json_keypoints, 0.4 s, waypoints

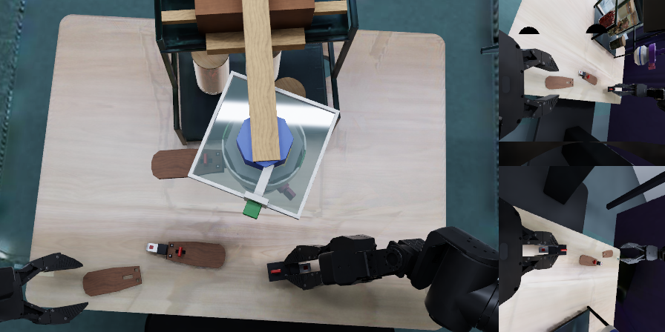R 213 -26 52, -12 63 -76, 98 19 1, 20. L 161 363 58, 18 -69 -70, -97 -24 0, 65. Camera 167 53 1206, 20 1 -98, 6 -100 0
{"right": {"points": [227.2, -102.1, 143.5, 193.6, -29.9, 51.6, 232.8, -22.3, 51.9]}, "left": {"points": [139.8, 445.9, 141.6, 120.1, 352.5, 57.5, 202.0, 373.1, 57.8]}}

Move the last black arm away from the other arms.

{"right": {"points": [258.1, -146.5, 142.5, 225.8, -75.0, 50.9, 249.1, -68.4, 51.0]}, "left": {"points": [139.9, 446.1, 141.5, 120.2, 352.7, 57.3, 202.1, 373.4, 57.7]}}
